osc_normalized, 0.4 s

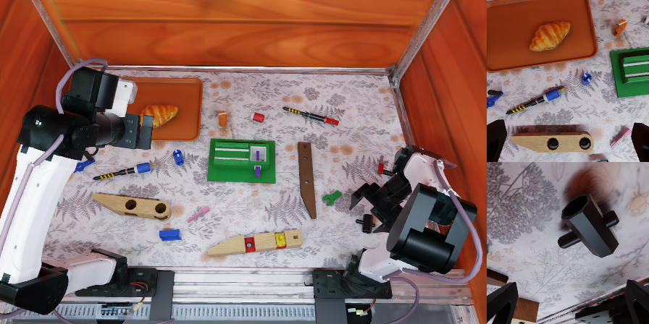R 168 -353 65, -19 26 -95, -76 -65 -3, 83. L 274 239 332, 58 -9 -81, -16 -99 -1, 90. Camera -146 5 957, 48 -2 -88, 0 -100 3

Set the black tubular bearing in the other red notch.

[-0.008, -0.104, 0.018, 0.061, 0.031, -0.433, -0.84, 0.000, 0.000, 0.000, 0.000, 0.000, 0.000, -0.99]
